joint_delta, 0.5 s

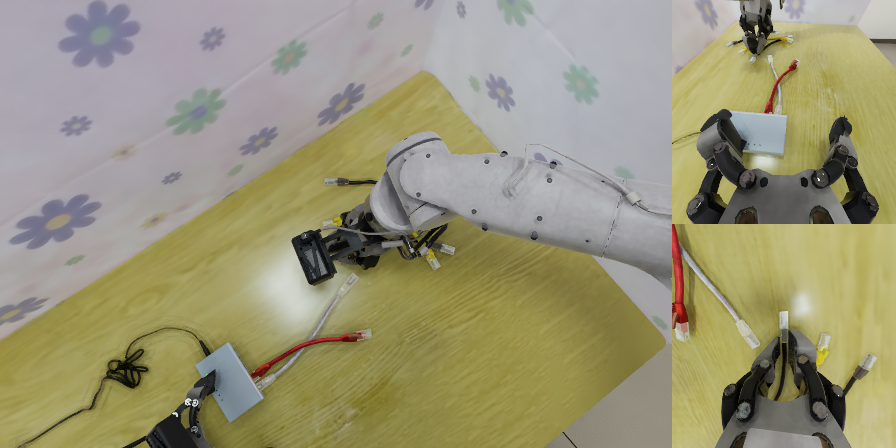R joints -25 -49 9 -68 -40 -40 36, 482 -176 15, 13 44 -89, 96 -26 0, 10. L joints 38 -56 -2 -55 70 -40 48, 386 72 50, 4 -97 -23, -100 -4 1, 120. Camera 364 -76 758, 21 -16 -96, -63 -78 -1

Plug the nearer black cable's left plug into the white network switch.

R503505499489507505507490 L505501508504505500485501
